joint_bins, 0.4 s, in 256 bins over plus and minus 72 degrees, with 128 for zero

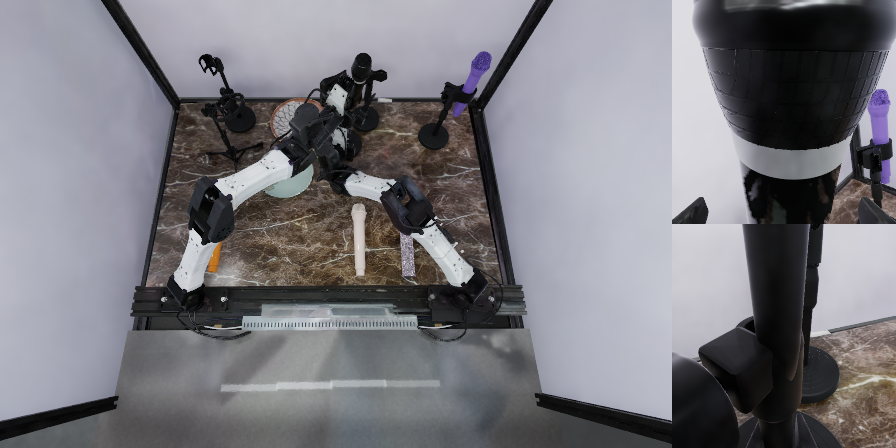R joints 49 154 113 24 63 15, 546 -62 84, 94 -33 -13, -33 -94 -1, 16. L joints -46 132 116 27 -6 13, 488 -78 360, 75 -63 20, -60 -77 -19, 92. Camera -144 -14 1034, 35 -1 -94, -1 -100 1

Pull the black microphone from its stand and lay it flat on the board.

128 128 128 127 128 128 0 128 128 128 128 128 128 254
